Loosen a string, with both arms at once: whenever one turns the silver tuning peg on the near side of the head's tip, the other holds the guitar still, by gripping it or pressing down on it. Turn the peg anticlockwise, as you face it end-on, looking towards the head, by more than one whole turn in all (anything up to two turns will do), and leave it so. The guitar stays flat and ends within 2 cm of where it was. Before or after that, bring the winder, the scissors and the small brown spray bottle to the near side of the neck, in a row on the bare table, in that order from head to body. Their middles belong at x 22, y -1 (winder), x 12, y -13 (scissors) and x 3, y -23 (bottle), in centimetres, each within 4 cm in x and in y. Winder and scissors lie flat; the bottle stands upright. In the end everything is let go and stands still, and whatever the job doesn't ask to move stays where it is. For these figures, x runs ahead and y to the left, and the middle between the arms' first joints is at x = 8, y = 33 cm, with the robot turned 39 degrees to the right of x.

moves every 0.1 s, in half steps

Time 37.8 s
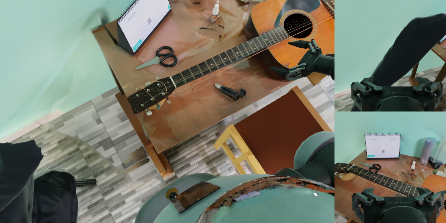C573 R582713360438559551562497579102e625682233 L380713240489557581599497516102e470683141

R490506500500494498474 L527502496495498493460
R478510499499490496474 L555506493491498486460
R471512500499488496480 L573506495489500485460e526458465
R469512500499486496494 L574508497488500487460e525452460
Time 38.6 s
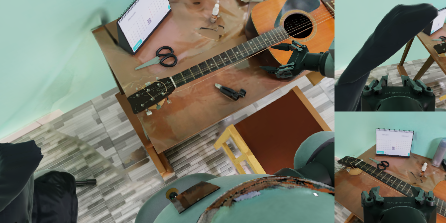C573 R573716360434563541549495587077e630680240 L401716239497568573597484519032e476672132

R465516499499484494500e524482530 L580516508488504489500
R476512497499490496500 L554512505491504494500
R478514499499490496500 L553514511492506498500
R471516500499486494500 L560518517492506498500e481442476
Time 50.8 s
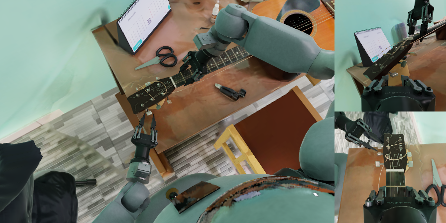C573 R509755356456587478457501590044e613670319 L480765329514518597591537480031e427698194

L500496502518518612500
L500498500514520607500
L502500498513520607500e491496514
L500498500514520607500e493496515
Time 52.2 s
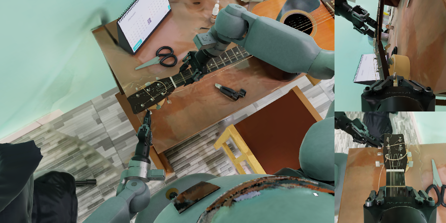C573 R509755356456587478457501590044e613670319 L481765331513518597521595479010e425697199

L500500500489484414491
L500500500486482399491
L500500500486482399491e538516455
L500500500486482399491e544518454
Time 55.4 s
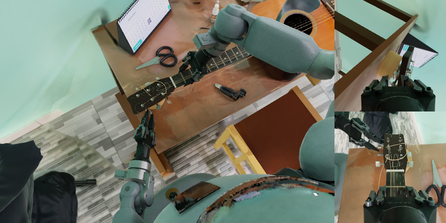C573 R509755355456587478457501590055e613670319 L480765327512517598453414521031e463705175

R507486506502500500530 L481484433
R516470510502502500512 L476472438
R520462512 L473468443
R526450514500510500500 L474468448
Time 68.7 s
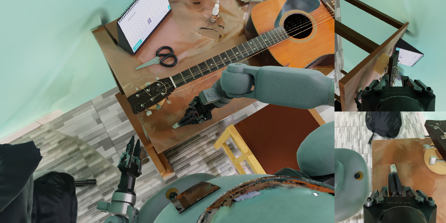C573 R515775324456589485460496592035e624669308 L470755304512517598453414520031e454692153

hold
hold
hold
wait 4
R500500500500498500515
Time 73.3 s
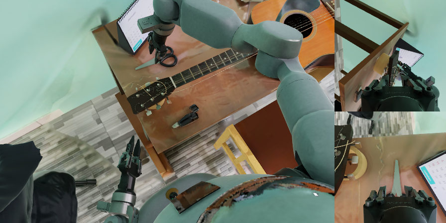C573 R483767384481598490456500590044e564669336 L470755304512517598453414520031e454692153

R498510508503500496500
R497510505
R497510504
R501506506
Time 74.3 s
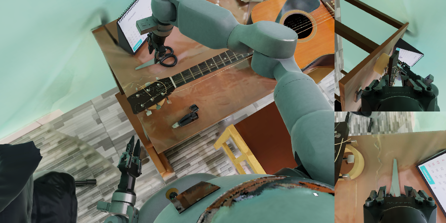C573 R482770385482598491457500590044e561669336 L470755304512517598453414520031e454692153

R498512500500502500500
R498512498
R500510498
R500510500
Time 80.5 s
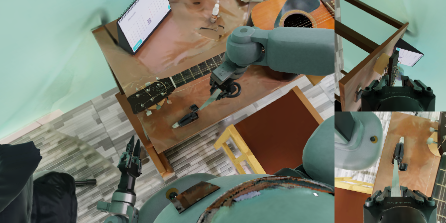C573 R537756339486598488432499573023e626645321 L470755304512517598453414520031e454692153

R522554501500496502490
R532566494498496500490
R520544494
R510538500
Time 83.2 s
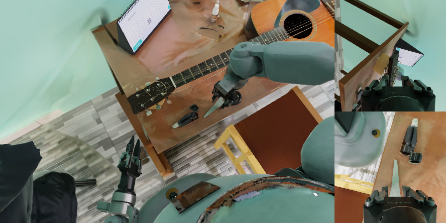C573 R543777339486598486429499571036e624653320 L470755304512517598453414520031e454692153

R502500500500500500505
hold
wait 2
R503474505500504502500
R504448509500506502500
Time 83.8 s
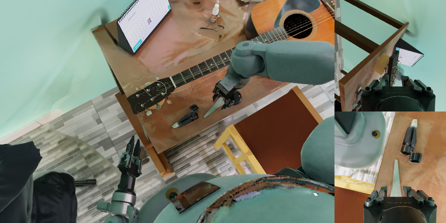C573 R544774339485598486431500572038e625651319 L470755304512517598453414520031e454692153

R503422525501518506500
R495406532502528511500
R501406543502532511500
R497412544502534511500
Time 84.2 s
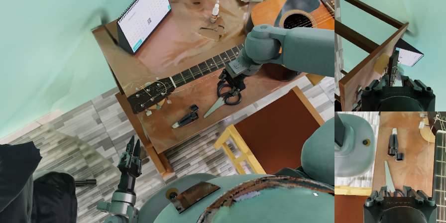C573 R545756345476597489447496585038e632642315 L470755304512517598453414520031e454692153

R501420555502536511500
R502424558501534513500
R506436571502534511518
R507444575502536511518
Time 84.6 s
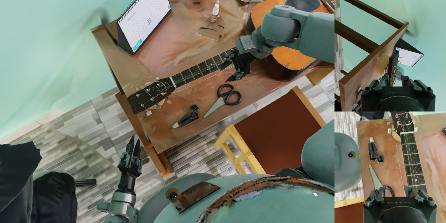C573 R545742357466594497471493595048e637635311 L470755304512517598453414520031e454692153

R508462579502534511513
R514476579502532509500
R512488560501524504500
R512494562501524504500e498518500
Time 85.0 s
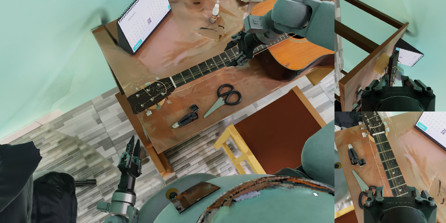C573 R547737371461592505491491599056e637634310 L470755304512517598453414520031e454692153

R508498571500526508500e493524503
R510504561498524508500
R512508562499524506500
R510510570498526508500
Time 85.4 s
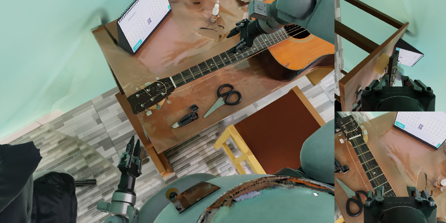C573 R549738384457590511509492599056e636638311 L470755304512517598453414520031e454692153

R509512563499524506500
R511514564501524506500
R508514569500526508500
R510514561499524506500
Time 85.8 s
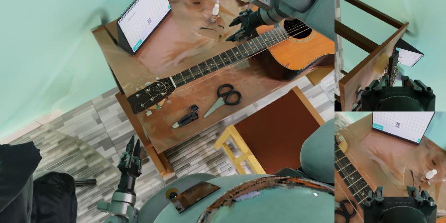C573 R551740397456588519527493596056e633642314 L470755304512517598453414520031e454692153

R510514561499526506500
R508514569498528508500
R508514559498524508500
R508516559500524508500
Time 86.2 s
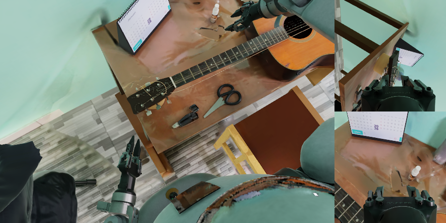C573 R552743409455585526544496590056e630648316 L470755304512517598453414520031e454692153

R508518561500526508500
R507520553499524506500
R504520540499518504500
R500520531499512504500
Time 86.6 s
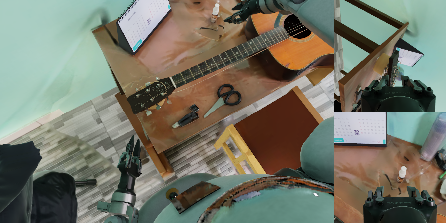C573 R554746418456583533556498582056e626652318 L470755304512517598453414520031e454692153

R499518524497510504500
R499514522500508502500
R498510520500508502500
R497508514500506502500
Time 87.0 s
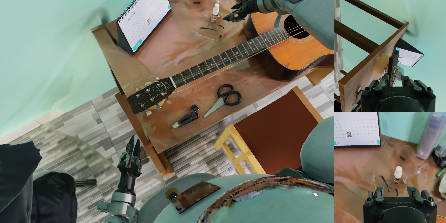C573 R554749422456583534561499579056e623655319 L470755304512517598453414520031e454692153

R498506512
R498506510500504502500
R498506510
R498506510500504502500
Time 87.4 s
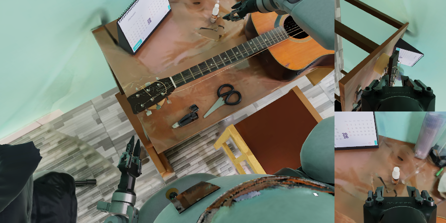C573 R554750424456583535563500578056e622657320 L470755304512517598453414520031e454692153

R498504510e494494509
R495502505e496492507
hold
hold
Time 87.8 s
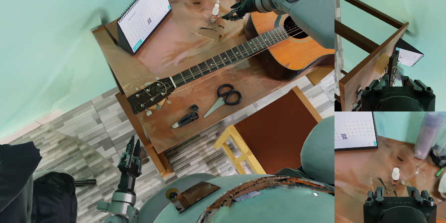C573 R554751425456583536564501577056e620656321 L470755304512517598453414520031e454692153

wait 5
R494516509
R487532516
R474550519
R471554521
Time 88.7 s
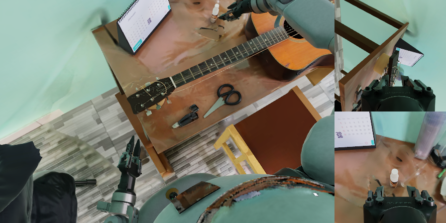C573 R551757428456582536564500577056e615660324 L470755304512517598453414520031e454692153

R478544518
R483536513
R485528511
R484526509
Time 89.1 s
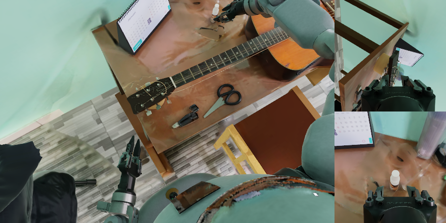C573 R547764431456582536564500577056e607664327 L470755304512517598453414520031e454692153

R488520508
R491516506
R491514504
R491512502
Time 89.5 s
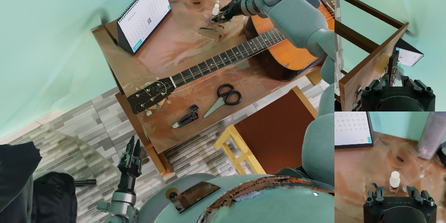C573 R546767433456582536564500577056e603666328 L470755304512517598453414520031e454692153

R491512502
R491510502
R491510502
R492508500
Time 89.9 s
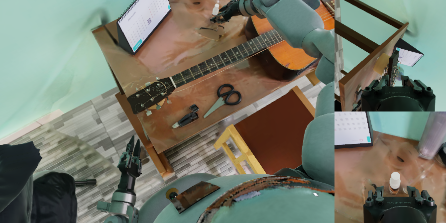C573 R545769433456583536564500577056e601667329 L470755304512517598453414520031e454692153

R494506499500500500460
R496502499500500500460
R496502497500500500460
R495502497500500500473
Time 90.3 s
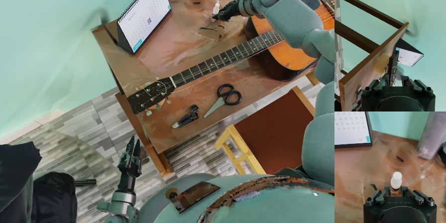C573 R545769434457582536564500577024e601667329 L470755304512517598453414520031e454692153

R495502497500500500477
R496502497500500500477
R498502498500500500477
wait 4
R504476491
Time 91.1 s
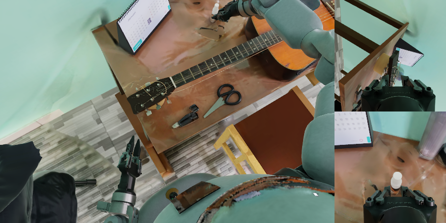C573 R545769433457583536564500577024e603666328 L470755304512517598453414520031e454692153

R508452483
R519428465
R524420444504500503490
R532424425504500503490
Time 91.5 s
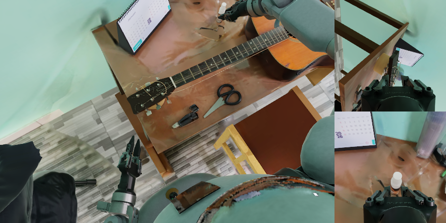C573 R550756424457582538566500575024e618659321 L470755304512517598453414520031e454692153

R530426416504498503490
R532428415504500501490
R534428415506500501490
R533430411506500501490
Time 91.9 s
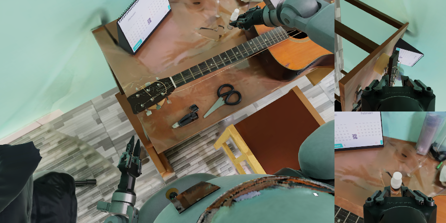C573 R558742408457580541567499574024e635643310 L470755304512517598453414520031e454692153

R537436410
R531450419502500500490
R527462430502502500490
R526472432
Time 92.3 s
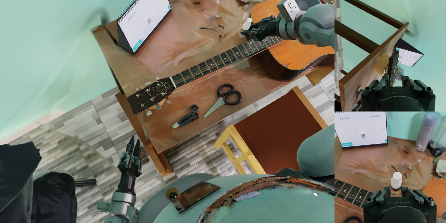C573 R564733393457579542569499573024e642622303 L470755304512517598453414520031e454692153

R517480459
R521490459500502498490
R525492448500506500490
R533494431
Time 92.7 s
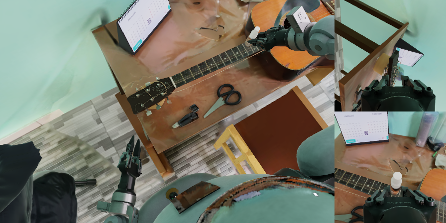C573 R569731383458580543570498571024e643610300 L470755304512517598453414520031e454692153

R519496457
R518514461498504500490
R522528455498506500490
R529538441496506497490
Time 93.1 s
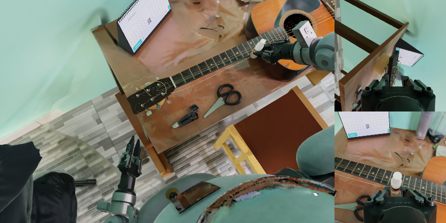C573 R574735373460581543572499569024e642605299 L470755304512517598453414520031e454692153

R515522466e492484507
R512532474498504500490e493504513
R513548478
R517564467498504500490
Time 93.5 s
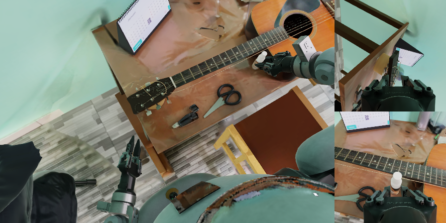C573 R577743366461581543574499567024e642606301 L470755304512517598453414520031e454692153

R514540480
R508542489
R509556494500504500490
R511568484
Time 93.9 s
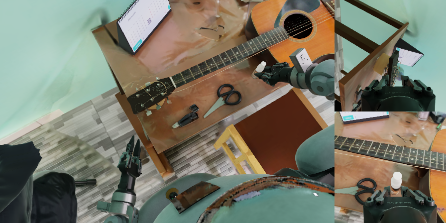C573 R578754363462582543575500566024e642614302 L470755304512517598453414520031e454692153

R508544493
R506536499
R503534505
R504536501
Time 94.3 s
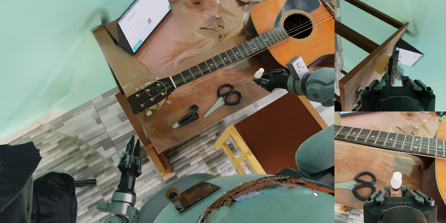C573 R579762361463582543576500565024e642621303 L470755304512517598453414520031e454692153

R503528505
R503522505500502500490
R503516505
R503512505
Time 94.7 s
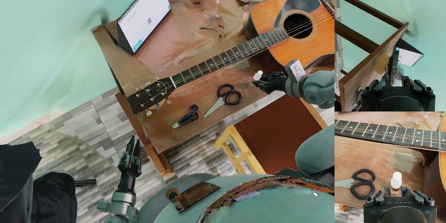C573 R579766361463583543576501565024e642625304 L470755304512517598453414520031e454692153

R503512505
R501510504
R502510502
R501510504
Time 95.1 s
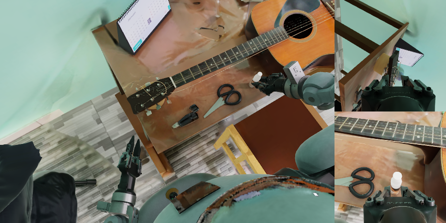C573 R580768361463583542576501565024e642627304 L470755304512517598453414520031e454692153

R501508504
R501502506
R501498506
R501498506
R501498506
R501498506
R501498504
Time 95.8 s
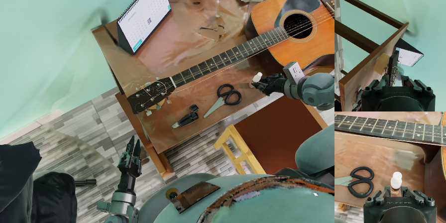C573 R580769361463583543576501565024e642628304 L470755304512517598453414520031e454692153

hold
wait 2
R500500502500500500525
R500500500500500500525
R500500500500500500522
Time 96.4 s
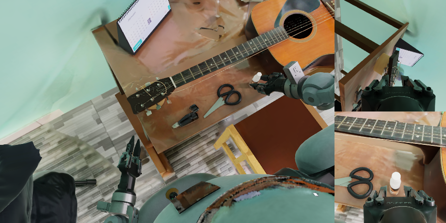C573 R580769361463582543576500565044e642628304 L470755304512517598453414520031e454692153

R498500498500500500508
R498500498
R498500498
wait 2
R509478486
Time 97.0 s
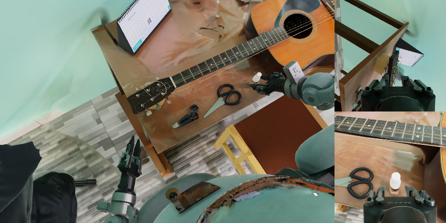C573 R580768361463582543576500565048e642626304 L470755304512517598453414520031e454692153

R519456475
R534428462
R538412455
R536406456
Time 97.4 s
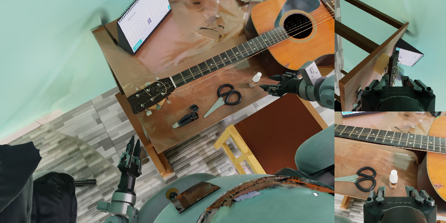C573 R586753354463582544576500565048e641609302 L470755304512517598453414520031e454692153

R529408461
R521420470
R517434475
R509464488e479454502
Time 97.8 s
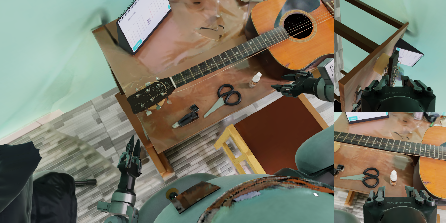C573 R590739349463582543576500565048e637591300 L470755304512517598453414520031e454692153

R503488496e488482508
hold
hold
hold
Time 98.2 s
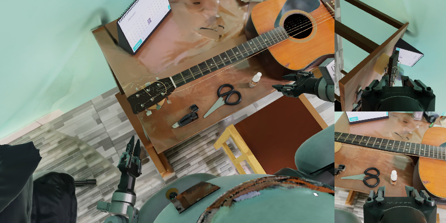C573 R590738348463582543576501565048e636590301 L470755304512517598453414520031e454692153

hold
hold
hold
hold
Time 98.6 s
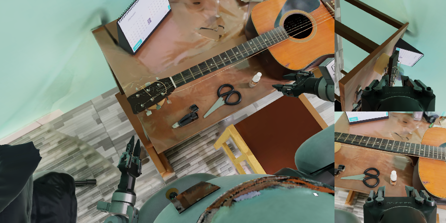C573 R590738348463582543576500565048e636589301 L470755304512517598453414520031e454692153

hold
hold
hold
hold
